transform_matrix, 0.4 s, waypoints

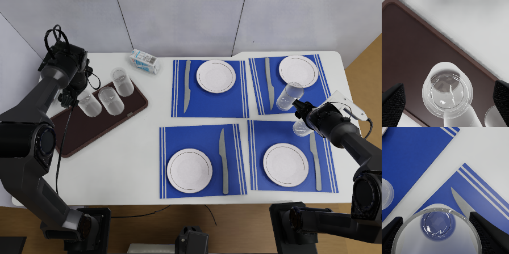R 304 -400 113, 36 -32 -88, -72 -69 -5, 62. L 407 356 144, 10 33 -94, 96 -28 1, 85. Camera -1 1 863, 36 -1 -93, -2 -100 0
right matrix: 0.591 -0.721 0.362 0.304 -0.648 -0.691 -0.320 -0.400 0.481 -0.045 -0.876 0.113; gripper: 0.062
left matrix: 0.264 0.959 0.102 0.407 0.902 -0.283 0.325 0.356 0.341 0.006 -0.940 0.144; gripper: 0.085

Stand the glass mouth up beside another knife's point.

right matrix: 0.605 -0.734 0.309 0.311 -0.658 -0.679 -0.325 -0.407 0.448 -0.007 -0.894 0.094; gripper: 0.021
left matrix: 0.259 0.961 0.097 0.405 0.904 -0.277 0.325 0.353 0.339 0.003 -0.941 0.101; gripper: 0.084
